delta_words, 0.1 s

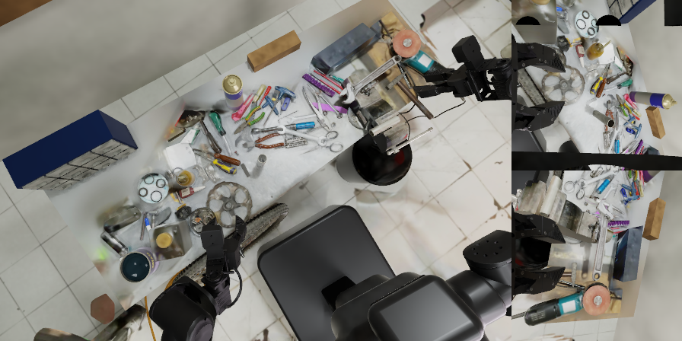R 534 913 361, -29 92 28, 71 1 71, 47. L -83 890 -67, -4 86 50, 100 0 9, 58. Camera 1110, 0 100 9, 100 0 0

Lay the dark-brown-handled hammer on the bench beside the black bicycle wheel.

R right 38 down 5 away 5 tipnear 1 cw 1 tipright 2 close 1 L right 0 open 1
